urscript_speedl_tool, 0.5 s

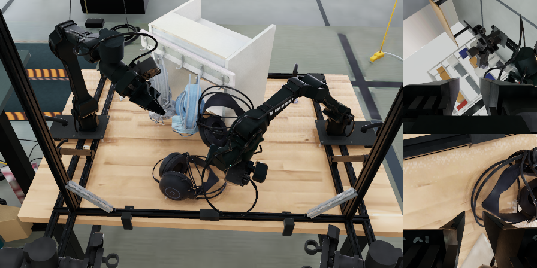R 92 957 760, -19 96 18, -94 -23 26, 26. L -105 623 692, 72 30 -63, 18 79 58, 25. Camera 1042, 0 71 70, 100 0 0

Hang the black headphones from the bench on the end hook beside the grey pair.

speedl(in_tool([0.003, 0.004, 0.079, 0.00, -0.02, -0.01]), a=5) # right
rq_move(174) # right
speedl(in_tool([0.000, 0.000, 0.000, 0.00, 0.00, 0.00]), a=5) # left
rq_move(174) # left
